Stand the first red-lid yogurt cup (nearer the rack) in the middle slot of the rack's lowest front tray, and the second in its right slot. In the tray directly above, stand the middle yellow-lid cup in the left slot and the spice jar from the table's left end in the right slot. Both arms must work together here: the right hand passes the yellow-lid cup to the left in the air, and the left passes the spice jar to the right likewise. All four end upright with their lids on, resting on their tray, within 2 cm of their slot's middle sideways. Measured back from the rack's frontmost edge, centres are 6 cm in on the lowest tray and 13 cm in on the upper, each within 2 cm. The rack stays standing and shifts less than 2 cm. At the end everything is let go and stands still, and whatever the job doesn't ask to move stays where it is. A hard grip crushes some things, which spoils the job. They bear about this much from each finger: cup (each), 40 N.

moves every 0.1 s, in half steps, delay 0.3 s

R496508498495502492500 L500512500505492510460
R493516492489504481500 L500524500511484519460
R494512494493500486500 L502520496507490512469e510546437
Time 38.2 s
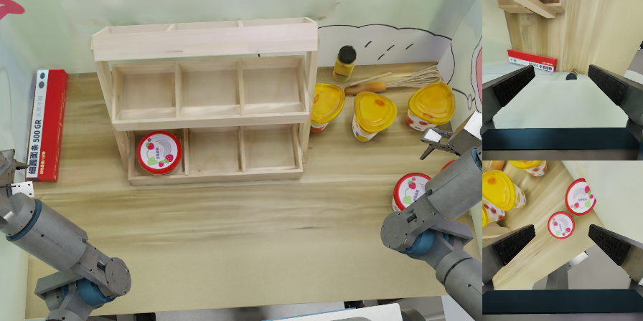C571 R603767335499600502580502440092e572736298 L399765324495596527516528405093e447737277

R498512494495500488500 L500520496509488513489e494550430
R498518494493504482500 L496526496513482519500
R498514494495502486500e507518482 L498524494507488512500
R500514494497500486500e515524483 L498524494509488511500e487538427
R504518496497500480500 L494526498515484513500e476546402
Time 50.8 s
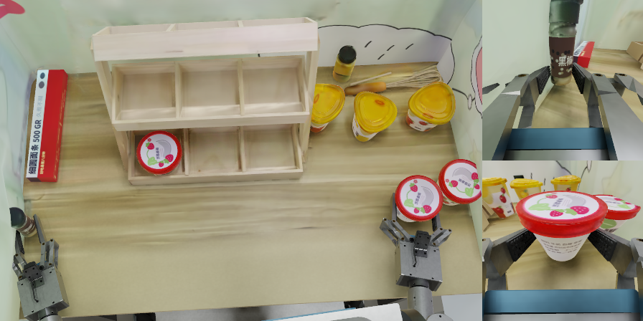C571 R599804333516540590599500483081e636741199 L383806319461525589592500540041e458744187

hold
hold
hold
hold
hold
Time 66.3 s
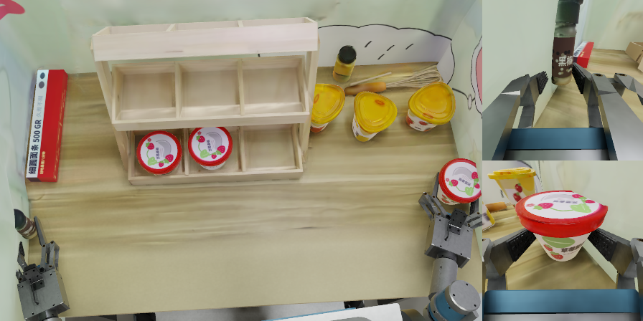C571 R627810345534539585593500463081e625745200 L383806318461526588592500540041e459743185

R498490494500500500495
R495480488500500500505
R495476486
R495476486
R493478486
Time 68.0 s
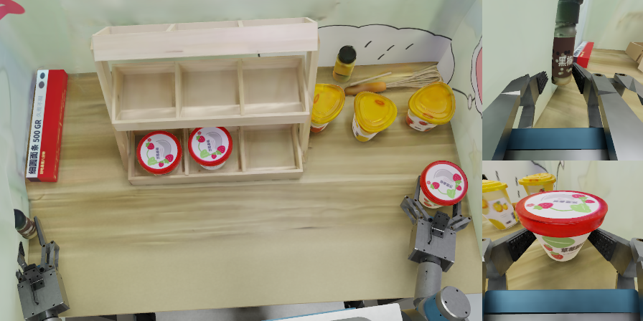C571 R607806343527543586595501469081e618745199 L383806318461526588592500540041e459743185

R314428524510474507500e437514540
R429468510504490502500e475504516
R488494503
hold
hold
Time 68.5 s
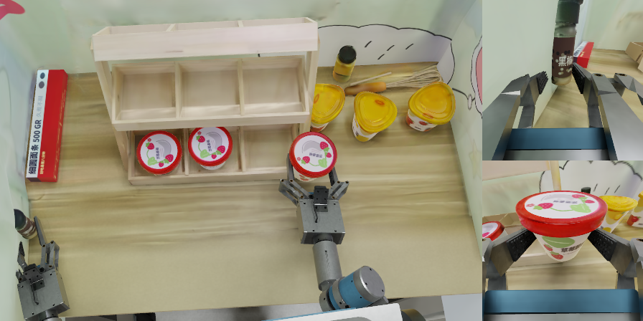C571 R539792354495541591599510501081e594754212 L383806318461526588592500540041e459743185

hold
R471500514500492498500e506514526
R409504540503474492500e517538587
R376506558503464486500e522548632
R409504550503472486500e517532613
R464498526502488494500e509512551
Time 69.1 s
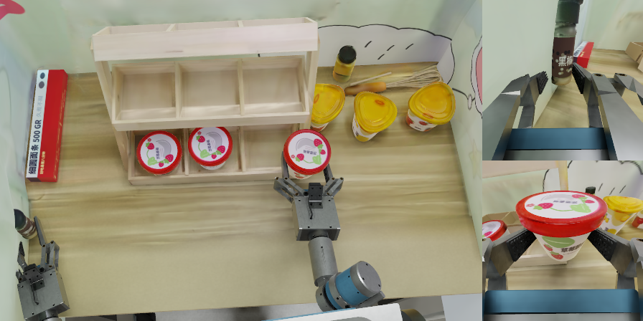C571 R533792357491541591600508506081e594755217 L383806318461526588592500540041e459743185

R496498506
hold
hold
hold
hold
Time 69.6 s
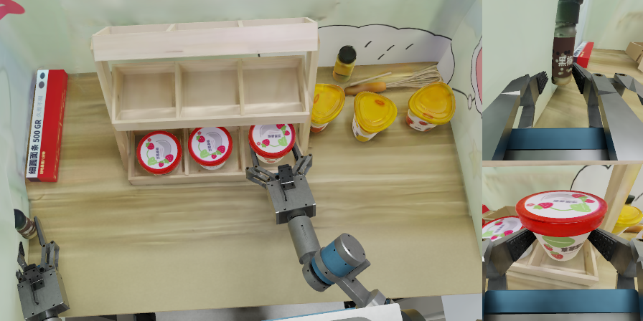C571 R518793365480541589598501522081e597762235 L383806318461526588592500540041e459743185

R500512504
R499524508
R499524508
R499520508
R500520506
R500518506
R500516506500502502500
R500514504
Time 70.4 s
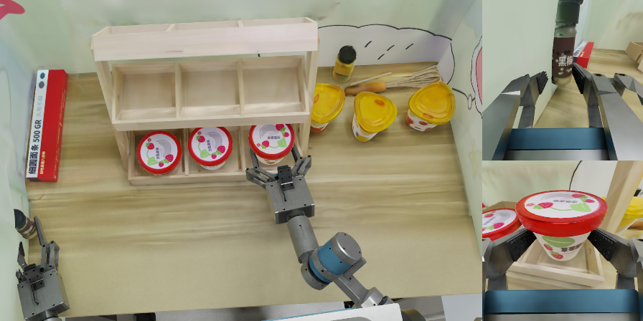C571 R518799366480541589598501522081e597762236 L383806318461526588592500540041e459743185

R500514502
R500512502
R500510500
R500510502
R498510502
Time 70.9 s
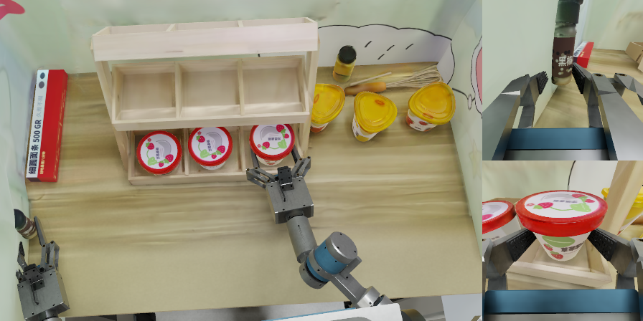C571 R519803367481541589598501521081e597762237 L383806318461526588592500540041e459743185

R500508500
R500506500
R500506500
R500506500
R500506502
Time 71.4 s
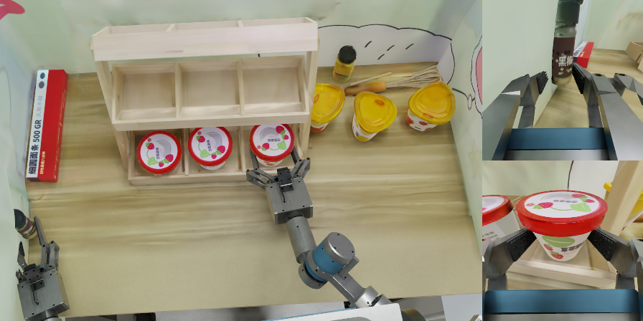C571 R519806367481541589598501521081e597762237 L383806318461526588592500540041e459743185

R500506502
R498504500
R498504500
R500504500
R500504500
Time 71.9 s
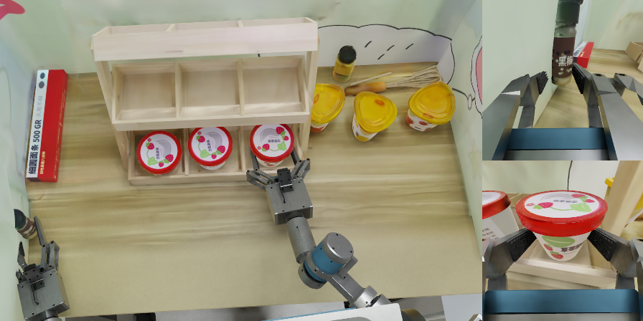C571 R519808367481541589598501521081e597762237 L383806318461526588592500540041e459743185

R500504500
R500504500
R500504500
R500504500e505502508
R500506500e505502510
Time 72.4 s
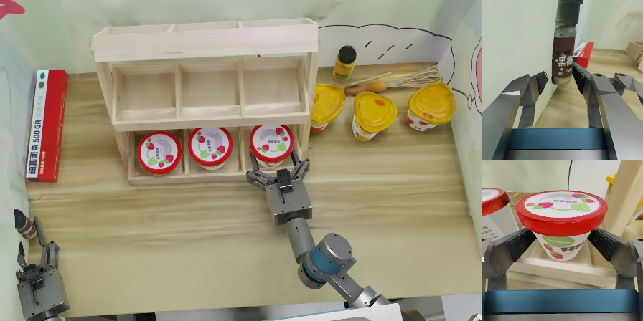C571 R519809367480541589598501521081e597762238 L383806318461526588592500540041e459743185

R500506500
hold
hold
hold
hold
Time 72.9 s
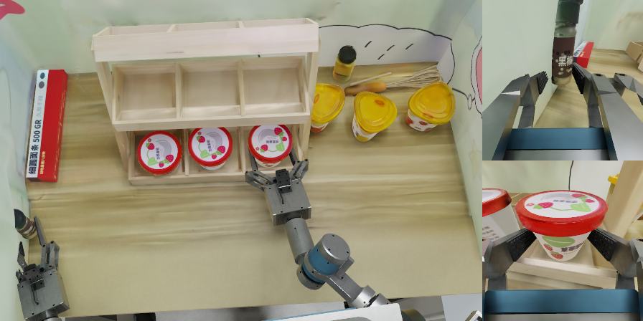C571 R518809368480540589598501521081e597762239 L383806318461526588592500540041e459743185

R502500500500500500514
R502498498500500500512
R500500498500500500509
hold
hold
hold
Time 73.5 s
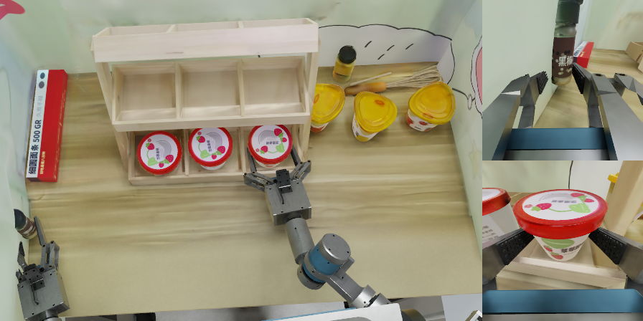C571 R518809368480540589598502521091e598762238 L383806318461526588592500540041e459743185

R505490480e507498482
R512472441502500500500e520492441
R520458413504500500500e530484414
R519464427e527484428
R510486469e512492469
R504502494
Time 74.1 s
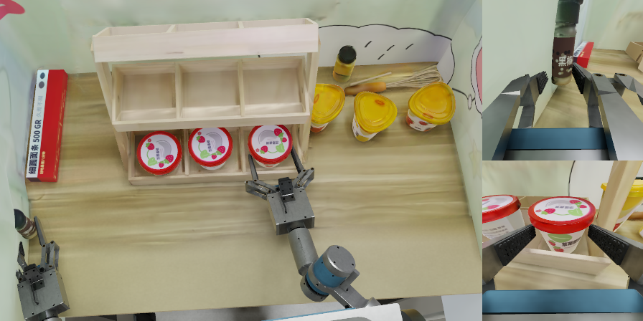C571 R519804360480539590598502521091e600761232 L383806318461526588592500540041e459743185

hold
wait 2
R507492488502498500500e517498491
R521472457508492501500e552490467
R531450418512486499500e588478439
R531432386512480499500e609462427
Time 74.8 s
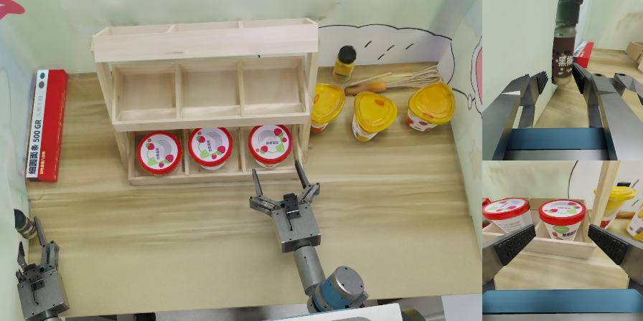C571 R521800352479538590598502522091e605759223 L383806318461526588592500540041e459743185

R524422375510478501500e615448427
R515428389506480502500e596448444
R507452426502486502500e562462466
R502484470e525484488
R502502494
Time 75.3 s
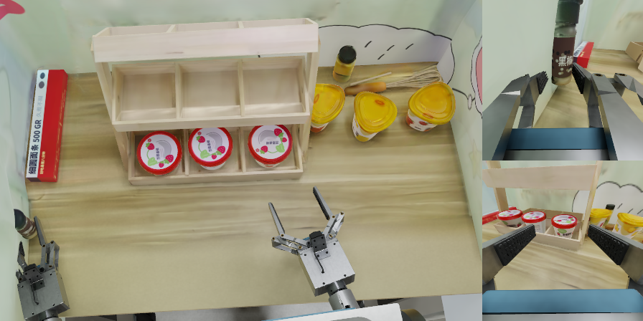C571 R528783328466529589593499536091e626752209 L383806318461526588592500540041e459743185

hold
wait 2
L509494509500504498500e496502498
L536480536506510498500e492506501
L572464571512520501500e487514511
L610446599518530497500e485520521
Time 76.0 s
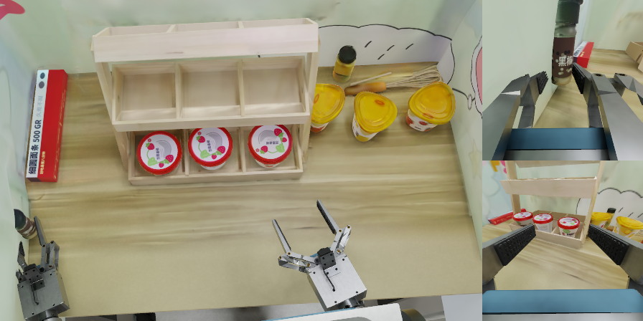C571 R529779321462528588592500540091e633747205 L384806319462526589592500540041e459743186

L647432614520540499500e480524527
L683422614520548499500e476528531
L714420604520556499500e474530536
L737426581518562501500e469532542
L751440550514566503500e467530542
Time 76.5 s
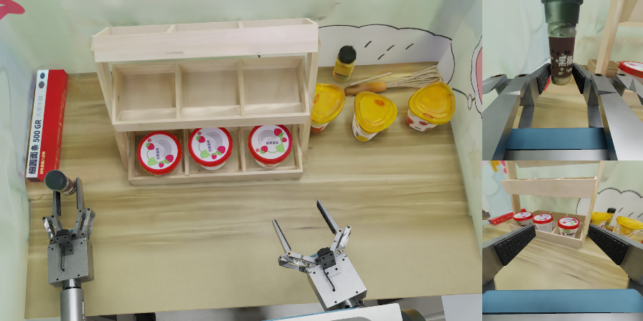C571 R529779321462528588592500540091e633747205 L413792342488513598599493513041e455748190

L753462516508566504500e467528546
L741486485501566508500e467526546
L719512458495564512500e467524546
L688536438491558517500e467520544
L651554429491550519500e469516540
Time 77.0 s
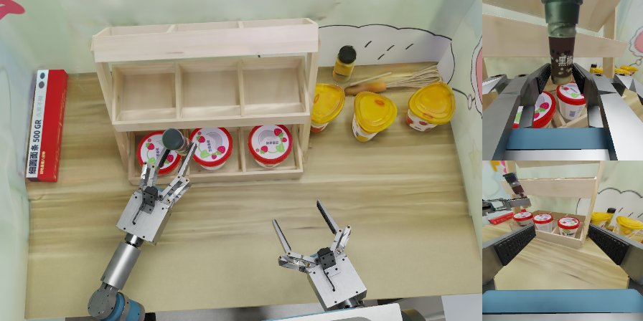C571 R529779321462528588592500540091e633747205 L480777356547501588588494453041e447755201

L611564431489542519500e474514538
L576560439489534517500e478510531
L549548453493524516500e485506523
L524530473495512510500e491504511
L506510492e496502506
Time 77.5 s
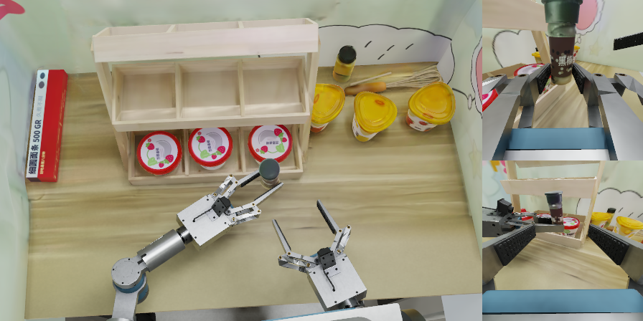C571 R529779321462528588592500540091e633747205 L523789338581519555557498418041e439760211

hold
hold
hold
hold
R495502510500500500495
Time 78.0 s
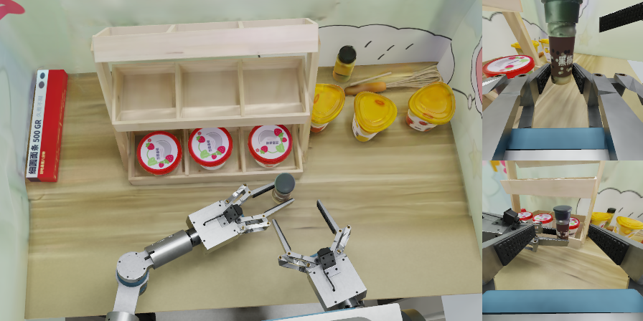C571 R529779321462528588592500540091e633747206 L528795333584525548549499413041e437761214

R491506521500500500495
R490506525500500500489
R495504516500500500489
R493502516500500500489
R491504521500500500489e482506501
R493504522500500502489e480506501
R495504518500500502489
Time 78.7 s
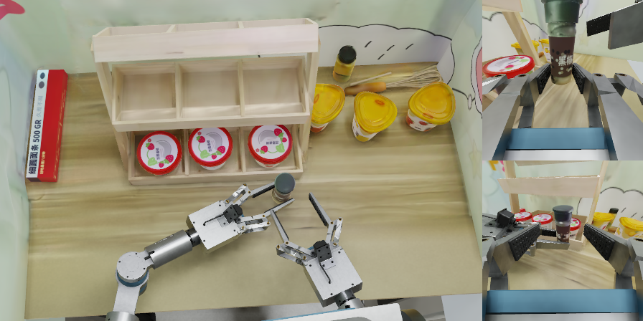C571 R527780325461528588591500541077e631750208 L528795333584525548549499413041e437761214

R493504516500500500493
R493504516
R495504514
R495504512
R495502512
